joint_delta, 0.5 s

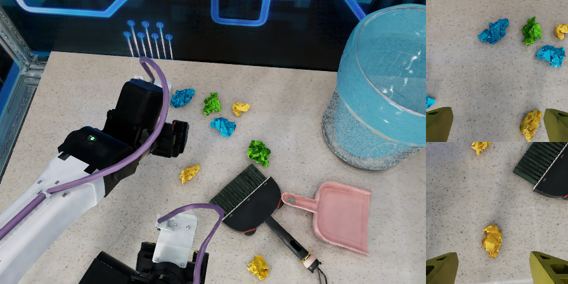R joints 67 119 102 -60 31 68, 253 74 126, 54 -3 -84, -8 -100 -2, 56. L joints -22 110 91 -32 -10 -13, 485 140 160, 63 -6 -77, -11 -99 -1, 72. Camera 167 7 759, 44 3 -90, 9 -100 1

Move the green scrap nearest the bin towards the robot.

R510525483521481505501 L500500500500500500501
